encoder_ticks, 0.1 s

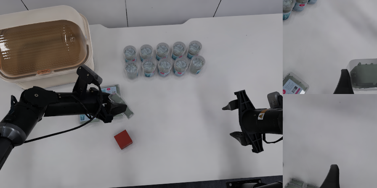R joints 7 62 -42 9 58 80, 212 -250 203, 26 21 -94, -93 -20 -30, 72. L joints -12 88 -52 -63 54 67, 287 83 235, 15 -77 -62, -69 -53 49, 56. Camera 85 28 845, 34 -3 -94, -9 -100 0
2128,2750,1567,2152,2704,2955,72,1908,3048,1451,1329,2658,2806,56

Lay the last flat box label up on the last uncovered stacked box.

2108,2719,1616,2044,2680,2966,72,1935,3062,1458,1328,2679,2736,50
